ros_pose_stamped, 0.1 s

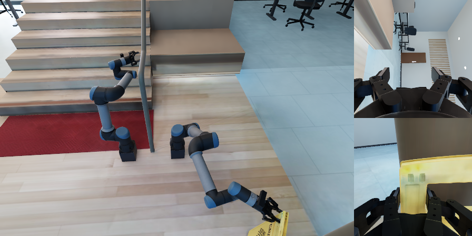R -842 -761 570, -53 -82 -21, -83 55 -6, 39. L 616 92 793, 54 -84 0, -1 0 100, 72. Camera -1159 -170 1700, 70 -5 -71, -7 -100 0
right_pose: {position: {x: -0.8421, y: -0.7612, z: 0.5704}, orientation: {x: 0.352, y: -0.694, z: 0.316, w: 0.543}}
right_gripper: {position: 0.0389}
left_pose: {position: {x: 0.6163, y: 0.0915, z: 0.7931}, orientation: {x: 0.679, y: 0.198, z: 0.203, w: 0.677}}
left_gripper: {position: 0.0723}

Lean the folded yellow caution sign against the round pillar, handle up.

right_pose: {position: {x: -0.8409, y: -0.7631, z: 0.5635}, orientation: {x: 0.353, y: -0.694, z: 0.317, w: 0.541}}
right_gripper: {position: 0.0004}
left_pose: {position: {x: 0.6161, y: 0.0915, z: 0.7933}, orientation: {x: 0.679, y: 0.198, z: 0.202, w: 0.677}}
left_gripper: {position: 0.0721}
